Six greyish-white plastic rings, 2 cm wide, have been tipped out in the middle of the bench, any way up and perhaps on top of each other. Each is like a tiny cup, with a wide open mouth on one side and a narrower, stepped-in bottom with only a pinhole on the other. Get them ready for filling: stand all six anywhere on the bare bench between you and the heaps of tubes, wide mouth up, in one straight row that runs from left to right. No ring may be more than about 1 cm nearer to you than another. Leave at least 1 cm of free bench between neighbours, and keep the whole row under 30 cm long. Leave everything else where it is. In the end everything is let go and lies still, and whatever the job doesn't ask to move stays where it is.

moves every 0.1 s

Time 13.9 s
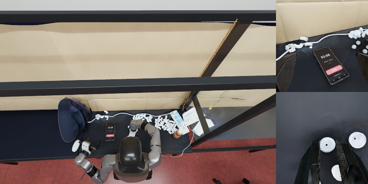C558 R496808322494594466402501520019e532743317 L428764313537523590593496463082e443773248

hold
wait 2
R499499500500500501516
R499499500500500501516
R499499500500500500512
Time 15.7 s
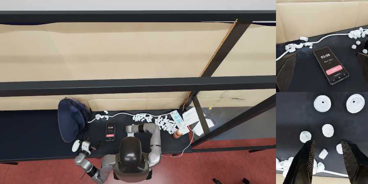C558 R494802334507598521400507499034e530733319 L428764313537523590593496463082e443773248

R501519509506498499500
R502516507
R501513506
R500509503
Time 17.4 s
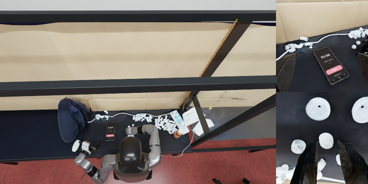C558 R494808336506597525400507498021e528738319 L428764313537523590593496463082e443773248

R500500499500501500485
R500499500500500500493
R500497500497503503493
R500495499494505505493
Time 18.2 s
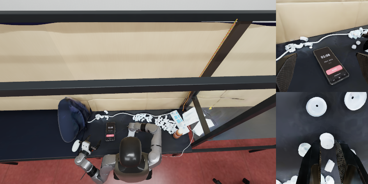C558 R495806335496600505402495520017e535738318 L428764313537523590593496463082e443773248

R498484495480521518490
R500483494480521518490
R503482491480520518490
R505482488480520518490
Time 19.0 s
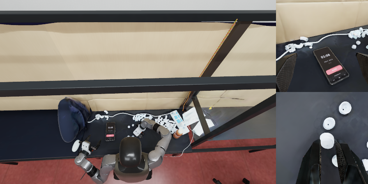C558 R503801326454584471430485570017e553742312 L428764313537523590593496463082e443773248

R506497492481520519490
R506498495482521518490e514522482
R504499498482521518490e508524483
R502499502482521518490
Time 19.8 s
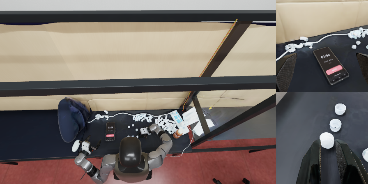C558 R505805323419552471467502594017e556756302 L428764313537523590593496463082e443773248

R499508504500502502490
R499506503
R501502502
hold
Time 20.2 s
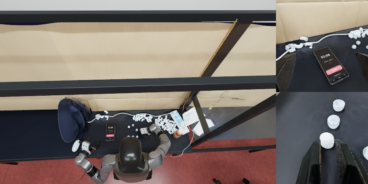C558 R505807324419551472468501595017e553758303 L428764313537523590593496463082e443773248

hold
hold
hold
R500499501499501501522
R500499501500501501522
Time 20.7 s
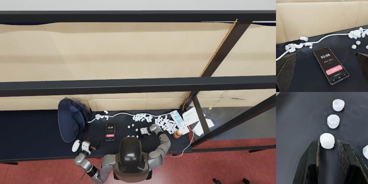C558 R505807324418551472469501595028e554758303 L428764313537523590593496463082e443773248

R499499501500501501516
hold
R500498500504500490517
R501498501507499479517
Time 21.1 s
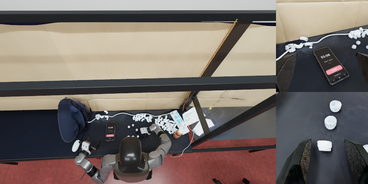C558 R505806325420555475470500595049e555755303 L428764313537523590593496463082e443773248

R503500497509498469510
R499502493508498468500
R502502494509499468500
R503501496509499468500
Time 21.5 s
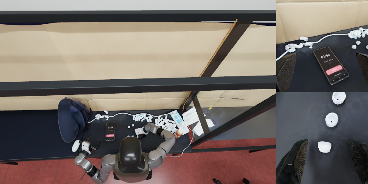C558 R504805324445582481468501595054e558743307 L428764313537523590593496463082e443773248

R507498500510499467500
R510497503511500467500
R508500502511500467500e470495519
R507504502511501468500e461502519
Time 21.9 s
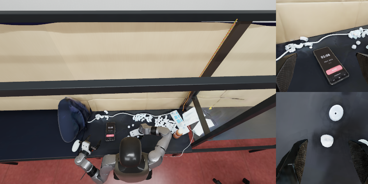C558 R506804323480597490466503594054e550738314 L428764313537523590593496463082e443773248

R505505506513501468500
R506503509514501468500
R508507508510502478500
R510509510507503489500
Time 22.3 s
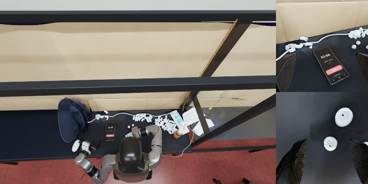C558 R506806323511599500465504594054e535740318 L428764313537523590593496463082e443773248

R505507508504502497484
R497506503503500500484
R495502503503499500490
R497500504503499500500
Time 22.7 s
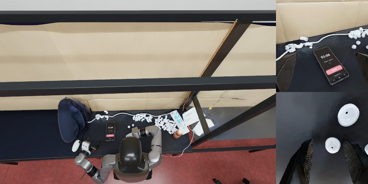C558 R507809322513599500467504594038e534742318 L428764313537523590593496463082e443773248

R497498506503499500500
R498498506503499501500
R498498506503500501500
R498498506503499501500
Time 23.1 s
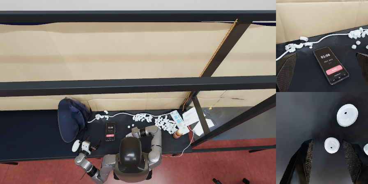C558 R507808323512599501466503594038e534742318 L428764313537523590593496463082e443773248

R498499505
R499499503
R499499502
hold
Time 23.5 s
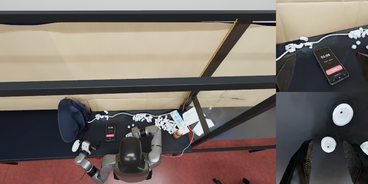C558 R506808324512599502466502594038e534742318 L428764313537523590593496463082e443773248

hold
hold
R500500500500500500471
R500500500501500500471
R500500500500500500483
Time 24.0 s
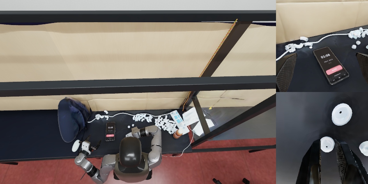C558 R506808324512599503466501594017e534741318 L428764313537523590593496463082e443773248

R500500500500500500493
R500498499499502504493
R500495500499504508493
R498492498498507518490
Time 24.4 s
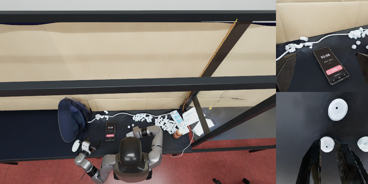C558 R507807325506600503469499595017e539741317 L428764313537523590593496463082e443773248

R496490496496510525490
R494486496496511530490
R490481497496510532490
R490483498497510533490
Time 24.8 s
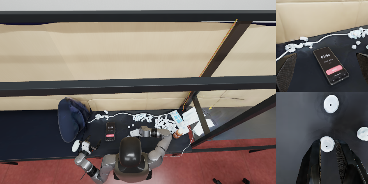C558 R508804324475597500486496599017e555743310 L428764313537523590593496463082e443773248

R490486499497510533490
R490495500498510533490
R490501502498511534490
R492504503498512534490
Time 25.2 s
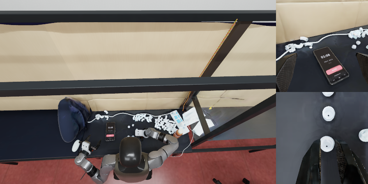C558 R506804323445584501499499600017e565747300 L428764313537523590593496463082e443773248

R493502505498512533490
R496501505500508522490
R497502505501504511490
R497502501500501504490
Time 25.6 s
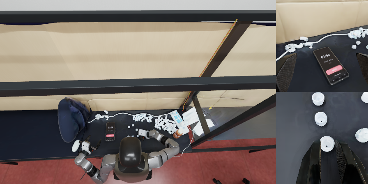C558 R505806325425566508510500599017e567752293 L428764313537523590593496463082e443773248

R498504498
R499504496
R499503495
R499502495
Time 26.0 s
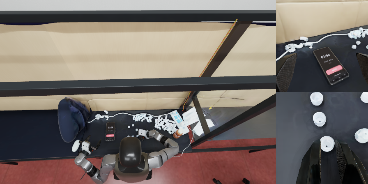C558 R505807325425565508511500599017e566753293 L428764313537523590593496463082e443773248

R499501495
R499501495
R499501495
R499501496
R499500498
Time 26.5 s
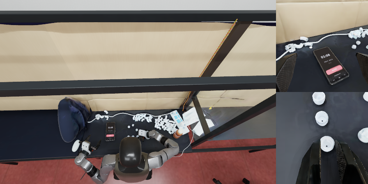C558 R505808324425565507510501599017e566753293 L428764313537523590593496463082e443773248

hold
hold
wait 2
R500500500500500501521
R500500500500500500521
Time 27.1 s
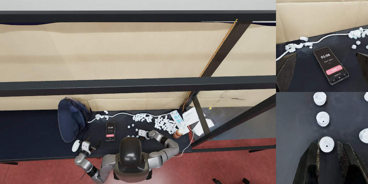C558 R504807324424565507510501599028e566753293 L428764313537523590593496463082e443773248

R500500501500500500516
R501500501
R500491503
R500484506
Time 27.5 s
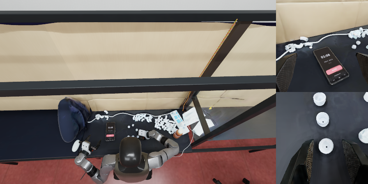C558 R504807324424565507510502599037e566753293 L428764313537523590593496463082e443773248

R497475523501506504500
R494471539502512507500
R490480554503517510500
R488490561503518510500
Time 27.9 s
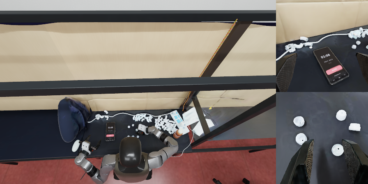C558 R501799336421558517522502598037e564753296 L428764313537523590593496463082e443773248

R489505551503515508500
R492513539503512505500
R494517523502507502500
R495516515502503500500
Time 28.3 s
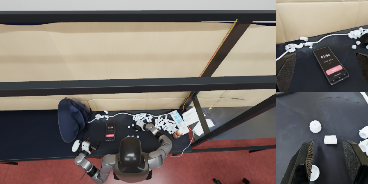C558 R496803347419553527534504594037e556759300 L428764313537523590593496463082e443773248

R497513509
R496511505
R497507503
R497504501
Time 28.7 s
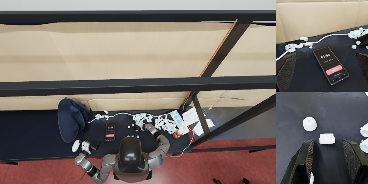C558 R495808349420553529536503593037e552761301 L428764313537523590593496463082e443773248

R498501501
R498500501
hold
hold
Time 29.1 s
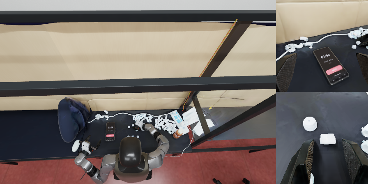C558 R495808349420553529535503594037e552761301 L428764313537523590593496463082e443773248

hold
R499499501501499499472
R499499501501499499472
R499499500501500499483
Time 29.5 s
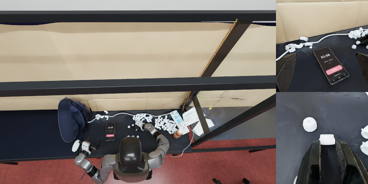C558 R495808349420553528535502594018e552761301 L428764313537523590593496463082e443773248

R500500500500500500493
R501497499500500500493
R505495499500500500492
R506491498501498495490
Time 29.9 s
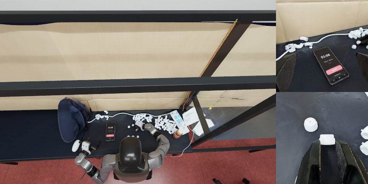C558 R495807349420553528534501594018e552761301 L428764313537523590593496463082e443773248

R507490497501496490490
R509487495501492480490
R510486492501489474490
R515486487501487469490
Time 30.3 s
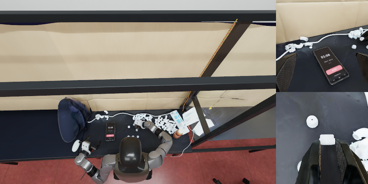C558 R498801348432570522522491597018e556751305 L428764313537523590593496463082e443773248

R518487483501487469490
R521488480501488468490
R522488479502488468490
R524491478502488468490
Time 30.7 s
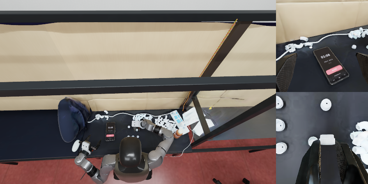C558 R504795342458590515500483599018e556740310 L428764313537523590593496463082e443773248

R526494477502488468490
R526498476502489468490e487485510
R526501475503489468490e483489511
R524506477504488468490
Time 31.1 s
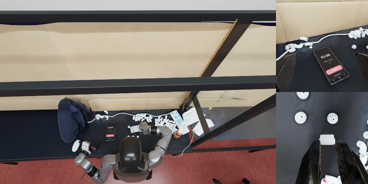C558 R511794333491599514477485596018e550734314 L428764313537523590593496463082e443773248

R524509480504488468490
R522515483504488468490
R521517488504489468490
R517517494505489468490
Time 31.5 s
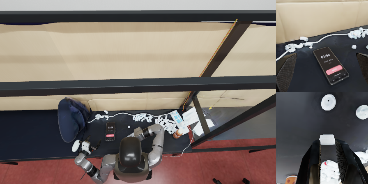C558 R516798326524595519455494589018e537734318 L428764313537523590593496463082e443773248

R515515499505489468490
R513513503505494479490
R511511504503499489490
R508512504502502497490
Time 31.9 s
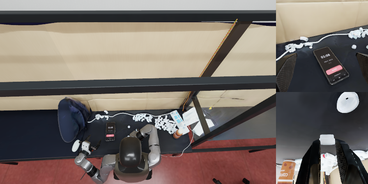C558 R519803326542587525448501585018e526737319 L428764313537523590593496463082e443773248

R503515503
R500514501
R497510499
R497505499
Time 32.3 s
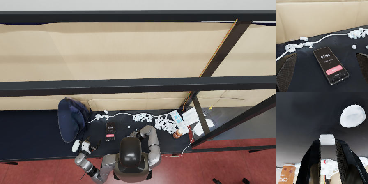C558 R518807325543587524448502585017e525740318 L428764313537523590593496463082e443773248

R499502501
R501500503
R501501502
R501501502
R501500502
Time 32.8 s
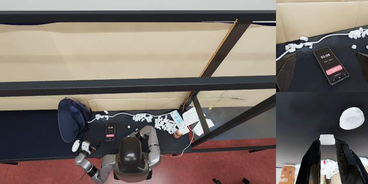C558 R518807325543587525448501585017e524741318 L428764313537523590593496463082e443773248

hold
hold
hold
hold
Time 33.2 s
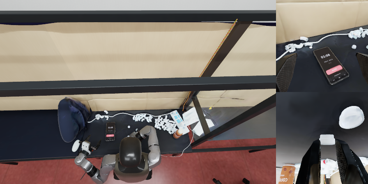C558 R518807325543587525448501585017e524741318 L428764313537523590593496463082e443773248

R500500500500500500518
R500500500500500500518
R500500500500500500514
hold
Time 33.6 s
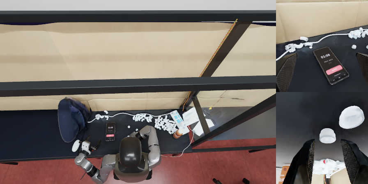C558 R518807326543587525448501585034e524741318 L428764313537523590593496463082e443773248

R497491502
R494481505
R477476520500494500500
R463478531498488501500
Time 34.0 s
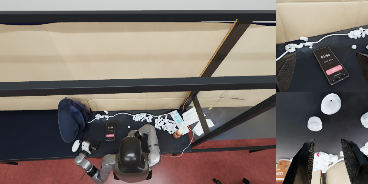C558 R513801331541586529444499583034e522735318 L428764313537523590593496463082e443773248

R463495533498487501500
R472511529498489501500
R486519519499494500500
R497518513
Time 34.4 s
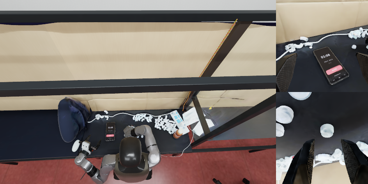C558 R504804339537587532435500576034e516734317 L428764313537523590593496463082e443773248

R503514508
R502511506
R500507503
R499505501
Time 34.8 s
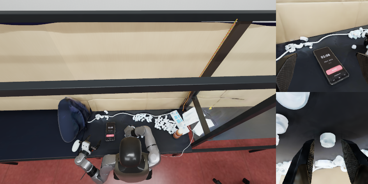C558 R505808339537587531435501576034e516737316 L428764313537523590593496463082e443773248

R499502500
hold
hold
hold
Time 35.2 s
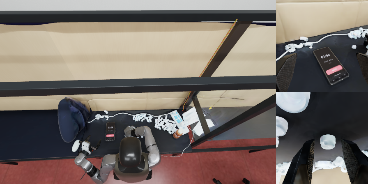C558 R505808339537587531435501576034e516738316 L428764313537523590593496463082e443773248

R499499501501500500475
R499499501500500500475
R500499501500500500485
R500499501500500500492
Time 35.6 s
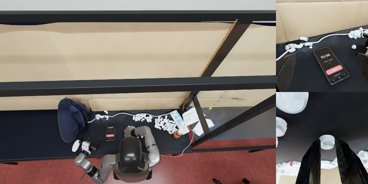C558 R505808339537587532435500576018e516738316 L428764313537523590593496463082e443773248

R500496501498501504492
R500492500496502508493
R500488497490504517490
R498486493486505524490
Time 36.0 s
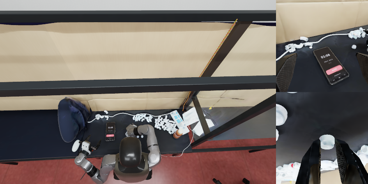C558 R506806340532591527437498578018e521735318 L428764313537523590593496463082e443773248

R501483488484506529490
R501481484483505530490
R507483479483505531490
R510485476483504531490
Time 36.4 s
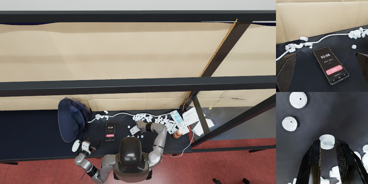C558 R513801337499600505449495586018e545729316 L428764313537523590593496463082e443773248

R512488474483504531490
R512490475484503532490
R513495477484504532490
R514498481485505532490
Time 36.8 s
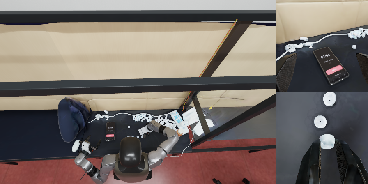C558 R521800329469595489457497590018e561730307 L428764313537523590593496463082e443773248

R509500486486505532490
R507501492487506532490
R502501499489507529490
R499502504491507526490e492541495
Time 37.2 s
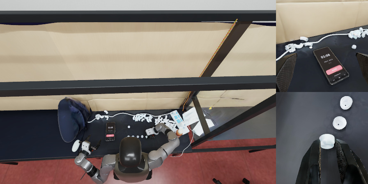C558 R525804322437573473464504593018e564741302 L428764313537523590593496463082e443773248

R498503508497505517490
R499506510501504509490
R500503509503503504490
R498504505501502503490
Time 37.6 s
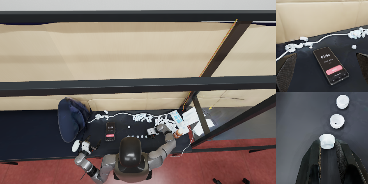C558 R524807323429566473466502594018e561750302 L428764313537523590593496463082e443773248

R499500504501502502490
R499499503
hold
hold
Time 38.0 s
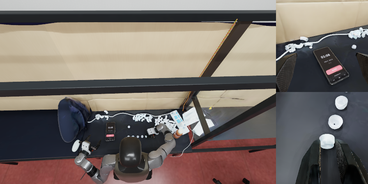C558 R524807324429565473466501594018e561751302 L428764313537523590593496463082e443773248

hold
hold
hold
hold
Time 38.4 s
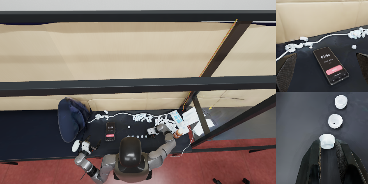C558 R524807324429565474467501594018e561751302 L428764313537523590593496463082e443773248

hold
hold
hold
hold
